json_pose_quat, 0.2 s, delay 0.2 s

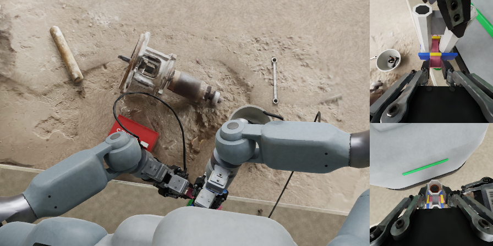R 117 2 339, -54 18 -83, 32 95 0, 34. L 160 32 280, -22 -64 -74, -94 33 0, 24. Camera 100 44 1551, 21 3 -98, 14 -99 0
{"right": {"position": [0.117, 0.002, 0.339], "rotation": [0.292, -0.156, -0.942, -0.048], "gripper": 0.034}, "left": {"position": [0.160, 0.032, 0.280], "rotation": [0.297, 0.540, -0.759, 0.210], "gripper": 0.024}}

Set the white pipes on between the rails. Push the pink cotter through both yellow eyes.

{"right": {"position": [0.117, 0.003, 0.339], "gripper": 0.000}, "left": {"position": [0.162, 0.030, 0.280], "rotation": [0.296, 0.540, -0.759, 0.213], "gripper": 0.040}}
